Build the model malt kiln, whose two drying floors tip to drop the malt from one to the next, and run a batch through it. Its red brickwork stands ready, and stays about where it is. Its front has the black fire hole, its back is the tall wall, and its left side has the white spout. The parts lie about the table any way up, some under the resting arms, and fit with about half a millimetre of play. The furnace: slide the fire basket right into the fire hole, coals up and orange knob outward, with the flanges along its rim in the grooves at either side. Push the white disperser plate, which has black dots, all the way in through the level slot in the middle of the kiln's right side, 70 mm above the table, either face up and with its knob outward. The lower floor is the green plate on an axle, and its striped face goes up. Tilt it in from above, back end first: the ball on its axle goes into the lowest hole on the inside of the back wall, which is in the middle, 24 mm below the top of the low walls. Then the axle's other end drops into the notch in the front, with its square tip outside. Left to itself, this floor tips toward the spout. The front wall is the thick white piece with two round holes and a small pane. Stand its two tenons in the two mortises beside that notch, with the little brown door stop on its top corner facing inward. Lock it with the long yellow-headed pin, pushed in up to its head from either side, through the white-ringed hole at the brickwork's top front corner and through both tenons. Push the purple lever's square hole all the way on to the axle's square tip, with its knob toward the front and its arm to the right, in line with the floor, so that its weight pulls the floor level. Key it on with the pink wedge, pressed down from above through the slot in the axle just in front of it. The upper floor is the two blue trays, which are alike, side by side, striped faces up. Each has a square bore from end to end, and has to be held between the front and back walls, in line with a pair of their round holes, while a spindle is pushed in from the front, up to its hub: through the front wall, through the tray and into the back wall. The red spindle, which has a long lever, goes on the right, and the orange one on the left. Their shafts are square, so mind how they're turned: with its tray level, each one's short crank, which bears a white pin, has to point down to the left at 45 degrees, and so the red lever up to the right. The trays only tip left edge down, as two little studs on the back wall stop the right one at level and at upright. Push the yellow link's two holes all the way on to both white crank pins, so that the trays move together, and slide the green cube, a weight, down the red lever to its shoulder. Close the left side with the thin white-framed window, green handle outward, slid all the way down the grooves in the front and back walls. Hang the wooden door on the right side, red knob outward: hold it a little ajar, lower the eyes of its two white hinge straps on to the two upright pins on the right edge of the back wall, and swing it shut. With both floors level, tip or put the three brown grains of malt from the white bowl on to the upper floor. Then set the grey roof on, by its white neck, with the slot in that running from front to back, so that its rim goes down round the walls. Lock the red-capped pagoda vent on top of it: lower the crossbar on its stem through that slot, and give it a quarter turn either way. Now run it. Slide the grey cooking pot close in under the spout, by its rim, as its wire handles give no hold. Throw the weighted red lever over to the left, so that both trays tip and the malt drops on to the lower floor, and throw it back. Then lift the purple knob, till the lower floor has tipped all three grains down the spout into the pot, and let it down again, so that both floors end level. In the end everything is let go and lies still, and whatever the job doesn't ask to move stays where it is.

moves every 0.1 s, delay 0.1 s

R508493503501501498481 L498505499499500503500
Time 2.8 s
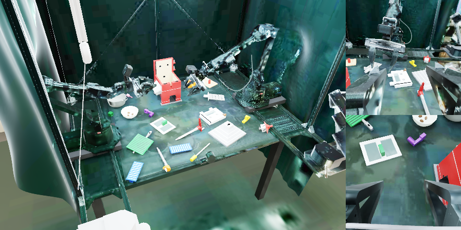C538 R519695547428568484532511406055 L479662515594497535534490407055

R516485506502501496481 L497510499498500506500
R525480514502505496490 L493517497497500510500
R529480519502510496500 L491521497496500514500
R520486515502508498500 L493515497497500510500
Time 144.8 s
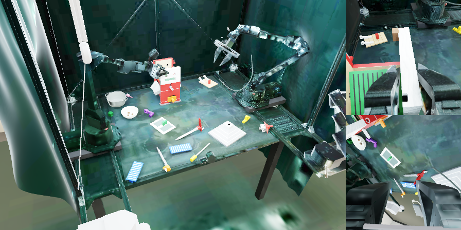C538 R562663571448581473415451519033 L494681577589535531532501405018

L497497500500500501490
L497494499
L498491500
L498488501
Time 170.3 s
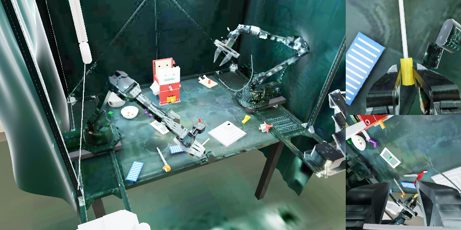C538 R562663571448581473415451519033 L526721461529589535576501435015

L508439536499495498490
L507441538499495498490
L507451538499495498490
L507462537499495498490
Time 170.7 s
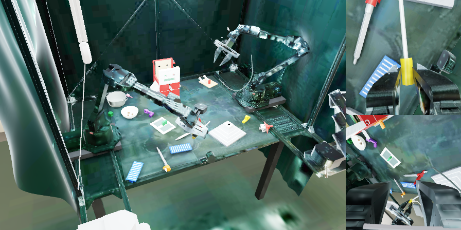C538 R562663571448581473415451519033 L528704474526589536580501440015

L506469535499495498490
L507476537499496498490
L507482539499496498490
L507485541499495497490
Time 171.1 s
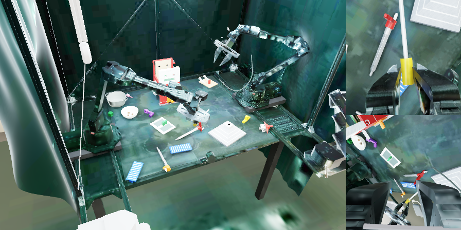C538 R562663571448581473415451519033 L529698487523590537583501444015

L508488541499495497490
L508489540499496497490
L508490541500496498490
L509495541500496498490
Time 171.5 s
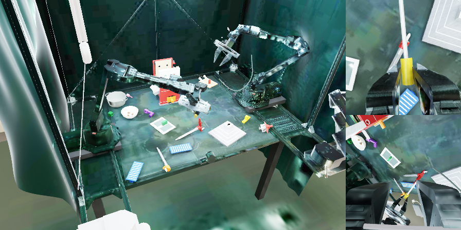C538 R562663571448581473415451519033 L531696502522590538587500450015

L508501540500496499490
L508504540500496499490
L508512537500496499490
L508518535500496499490
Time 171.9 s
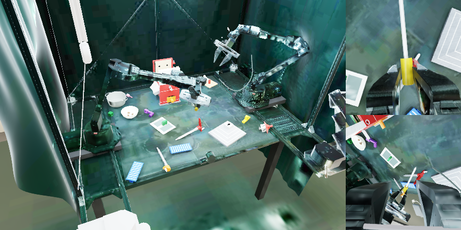C538 R562663571448581473415451519033 L532699516520590540590500455015

L508521532500497499490
L508524530500498500490
L508526529500498499490
L507528527500498499490
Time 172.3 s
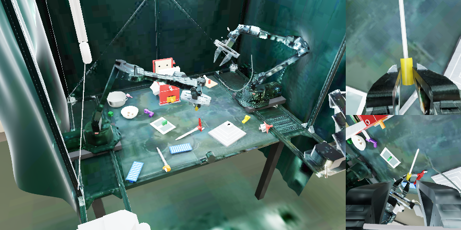C538 R562663571448581473415451519033 L534709526518590540591500459015

L506528524501498499490
L505526522
L505521518500498499490
L505517515
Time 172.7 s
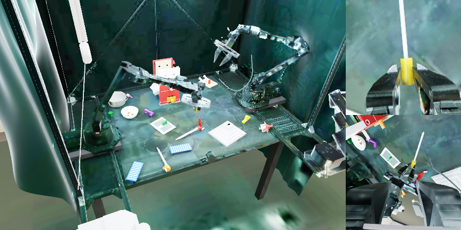C538 R562663571448581473415451519033 L535719534516590541592501461015

L505510511
L504508507
L504507503
L503508502
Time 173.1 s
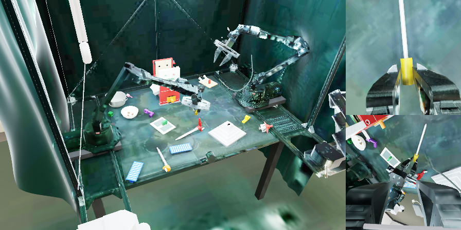C538 R562663571448581473415451519033 L535724536516590540593500462015

L502507502
L501507502
L500508502
L499508502
